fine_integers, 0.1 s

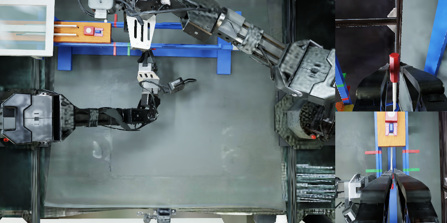R 230 88 225, 2 50 -87, 100 -4 0, 0. L 223 46 73, 98 -7 -17, -18 -3 -98, 13. Camera 10 -13 839, 2 0 -100, 0 -100 0
23040,8764,22541,-19712,-18940,-5210,0,22313,4636,7336,-13376,13676,-11994,1309

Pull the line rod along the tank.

23041,8759,22514,-19715,-18948,-5201,0,22312,4648,7310,-13371,13668,-12004,0
